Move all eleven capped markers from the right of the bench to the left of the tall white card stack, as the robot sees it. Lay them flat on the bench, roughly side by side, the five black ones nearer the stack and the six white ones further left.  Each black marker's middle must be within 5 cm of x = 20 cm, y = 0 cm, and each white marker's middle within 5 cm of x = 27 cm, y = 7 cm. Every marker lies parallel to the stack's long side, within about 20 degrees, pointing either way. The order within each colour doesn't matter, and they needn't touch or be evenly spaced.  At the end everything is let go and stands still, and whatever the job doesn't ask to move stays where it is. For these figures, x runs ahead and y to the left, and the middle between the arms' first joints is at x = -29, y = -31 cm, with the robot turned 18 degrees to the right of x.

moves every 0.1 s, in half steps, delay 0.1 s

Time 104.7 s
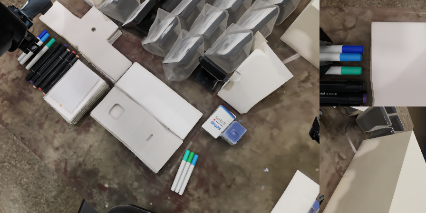C580 R609724284508559581599500490107e556689173 L403771343499600507576505436024e414658281

L499504498
hold
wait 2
L498502501498500501514
L496502502498500501507
L499498503500500500505
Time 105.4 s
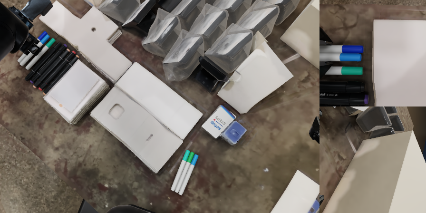C580 R609724284508559581599500490107e556689173 L403772343498600506576505436031e415658281

L499494503
L499484503
L499478503
L499460503
L502448504
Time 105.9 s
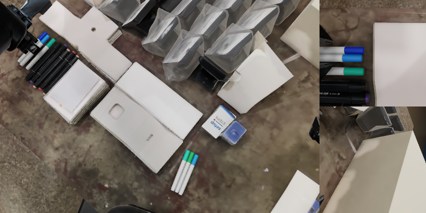C580 R609724284508559581599500490107e556689173 L403768342498600505576505436030e410655281

L502442506
L505446507502500495500
L504448505504500494500
L498448505504500494500
L502468504
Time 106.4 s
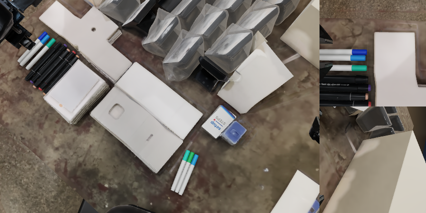C580 R609724284508559581599500490107e556689173 L403754343501600507576504435030e398646280

L502486504
L503498501
hold
hold
hold
hold
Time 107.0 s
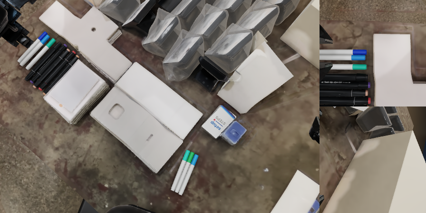C580 R609724284508559581599500490107e556689173 L403754343502600507576504435030e396644279

hold
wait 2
L523500482
L543500464501500497500
L554502453
L548502451501502497500
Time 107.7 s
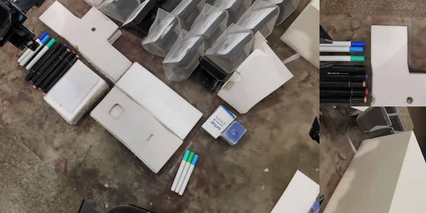C580 R609724284508559581599500490107e556689173 L410753338503600509577504436030e393644277

L551502452
L550502450499500498500
L551502452500500496500
L550502450
L548502451501502497516
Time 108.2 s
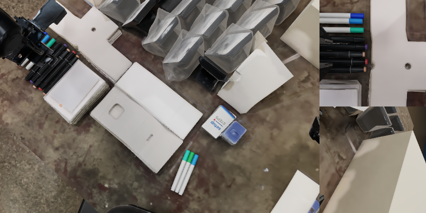C580 R609724284508559581599500490107e556689173 L424753326505599510577503436032e389644274

L553500451501502497516
L551502452501500497512
L551502452e495518485
L551502452498502496500e495520485
L554502448499502494500
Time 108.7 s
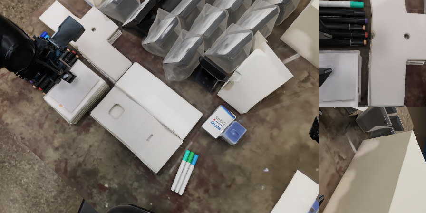C580 R609724284508559581599500490107e556689173 L436753317507599512576502436046e388646271

L552502449
L552502449
L555502452501500497500
L555504452
L552506449500500496500
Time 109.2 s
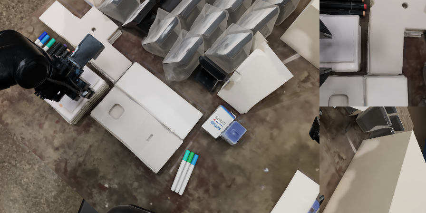C580 R609724284508559581599500490107e556689173 L449753306509599513577502436046e388650269

L555506450
L554506448500498496500
L556508449500496496500
L551512447501496497500
L551512447501496497500e515540480
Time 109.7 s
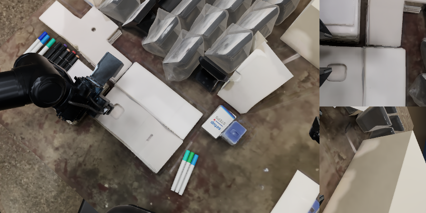C580 R609724284508559581599500490107e556689173 L462754296511598516579501438046e391656267

L552512445501496497500e516542478
L555512446500494496500
L554510448
L551508447499496498500
L553506446
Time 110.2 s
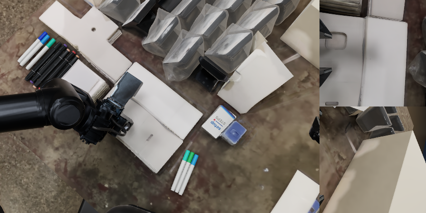C580 R609724284508559581599500490107e556689173 L475756285512597519581501442046e397665263

L554506444
L553504446
L553502446
L553502446
L553502446
